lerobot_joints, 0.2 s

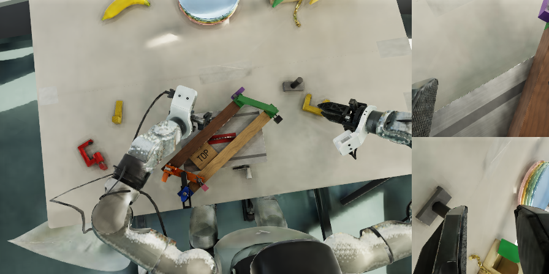R joints -78 -90 76 26 1 -62 25, 319 -205 171, 46 61 -65, 39 52 76, 26. L joints -85 72 -78 2 -112 37 4, 359 101 129, 50 -47 -73, -47 -85 23, 65. Camera 176 101 833, 16 -2 -99, -10 -99 0
{"right_j1.pos": -77.7, "right_j2.pos": -90.2, "right_j3.pos": 76.2, "right_j4.pos": 25.8, "right_j5.pos": 0.5, "right_j6.pos": -62.2, "right_j7.pos": 25.2, "right_grip.pos": 32, "left_j1.pos": -85.3, "left_j2.pos": 71.5, "left_j3.pos": -78.4, "left_j4.pos": 1.8, "left_j5.pos": -111.7, "left_j6.pos": 36.9, "left_j7.pos": 4.5, "left_grip.pos": 79}

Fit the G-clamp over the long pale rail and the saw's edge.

{"right_j1.pos": -77.7, "right_j2.pos": -90.2, "right_j3.pos": 76.2, "right_j4.pos": 25.8, "right_j5.pos": 0.5, "right_j6.pos": -62.2, "right_j7.pos": 25.2, "right_grip.pos": 34, "left_j1.pos": -75.6, "left_j2.pos": 75.9, "left_j3.pos": -64.6, "left_j4.pos": 1.4, "left_j5.pos": -112.4, "left_j6.pos": 40.8, "left_j7.pos": 8.0, "left_grip.pos": 80}
